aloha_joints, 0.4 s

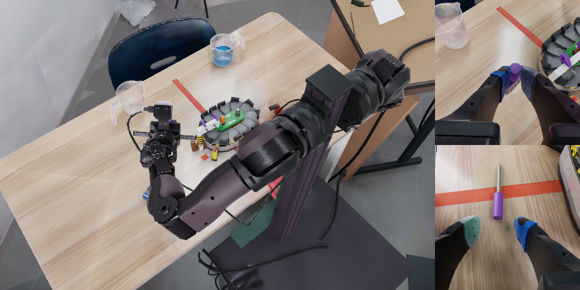R joints 7 39 -55 70 -1 30 32, 164 -46 24, 10 83 -55, 99 -12 0, 35. L joints -27 -62 46 87 -52 -23 6, 349 181 180, 65 -56 -51, -66 -75 -1, 12. Camera -261 462 1105, 43 -31 -85, -59 -81 0
[-0.477, -1.085, 0.801, 1.519, -0.912, -0.407, 0.098, 0.12, 0.128, 0.679, -0.957, 1.222, -0.014, 0.531, 0.552, 0.38]

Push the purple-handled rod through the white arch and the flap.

[-0.477, -1.085, 0.801, 1.519, -0.912, -0.407, 0.098, 0.00, 0.187, 0.642, -1.053, 1.181, 0.034, 0.484, 0.536, 0.37]
